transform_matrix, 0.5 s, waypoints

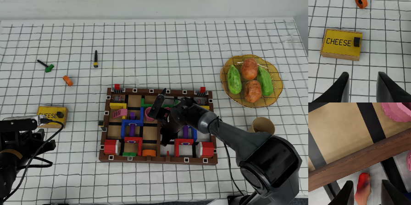R 263 -72 50, 8 15 -99, 89 -46 0, 24. L 206 300 234, 68 2 -74, 4 -100 0, 24. Camera 0 -2 866, 42 -3 -91, -4 -100 2
right matrix: 0.450 0.890 0.077 0.263 0.877 -0.456 0.153 -0.072 0.171 -0.001 -0.985 0.050; gripper: 0.024
left matrix: 0.736 0.038 0.676 0.206 0.031 -0.999 0.022 0.300 0.676 0.004 -0.737 0.234; gripper: 0.024

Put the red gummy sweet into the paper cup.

right matrix: 0.447 0.892 0.067 0.262 0.880 -0.452 0.146 -0.070 0.160 -0.006 -0.987 0.035; gripper: 0.023
left matrix: 0.736 0.039 0.676 0.206 0.033 -0.999 0.022 0.300 0.676 0.006 -0.737 0.234
